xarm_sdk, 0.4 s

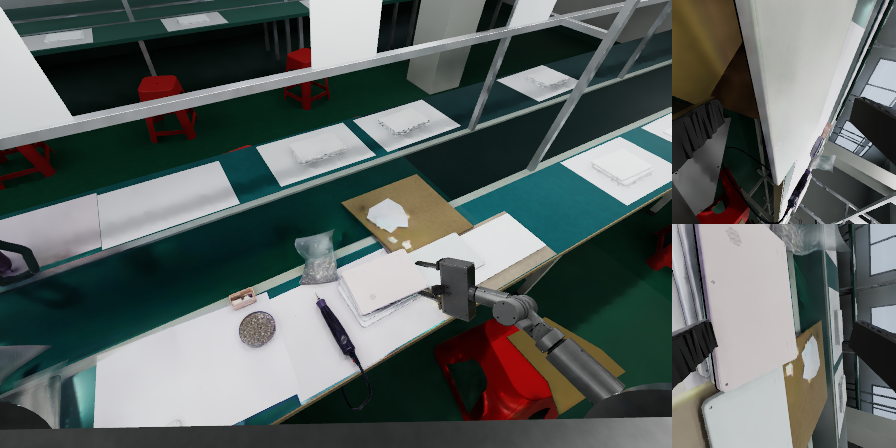R 592 -302 148, 59 62 -51, 56 14 82, 96. L 6 457 21, 83 13 -54, 48 31 82, 96. Base. Camera 60 -2 1017, 66 -3 -75, -2 -100 2
right.set_servo_cartesian([592.4, -302.2, 147.7, 122.1, -15.0, 127.0])
right.set_gripper_position(847)
left.set_servo_cartesian([5.8, 456.5, 21.3, 123.3, 11.6, 106.0])
left.set_gripper_position(847)
base.move(0.0, 0.0, 0.0)

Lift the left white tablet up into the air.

right.set_servo_cartesian([592.3, -302.0, 147.9, 122.1, -15.1, 127.0])
right.set_gripper_position(850)
left.set_servo_cartesian([23.7, 469.0, 15.8, 123.3, 11.6, 106.3])
